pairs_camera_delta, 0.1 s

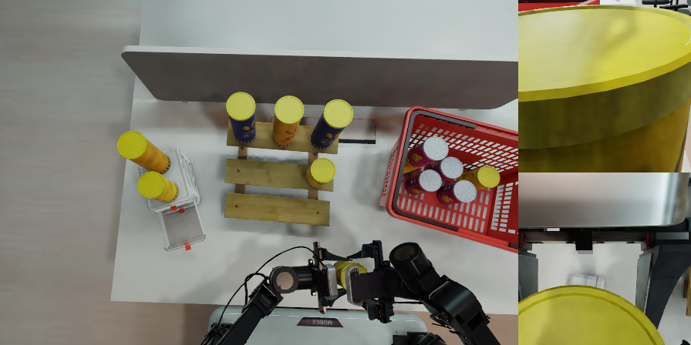R 225 249 753, -55 17 82, -4 -98 18, 87. L 228 260 807, 100 -4 6, 5 98 -20, 67. Camera 1079, -1 -19 -98

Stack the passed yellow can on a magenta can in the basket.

R: position x=-1 y=+2 z=+4 rotation rx=-1.1 ry=+0.4 rz=+0.0 grip=+1 | L: position x=+1 y=-1 z=-3 rotation rx=+0.5 ry=+0.6 rz=+0.0 grip=-41
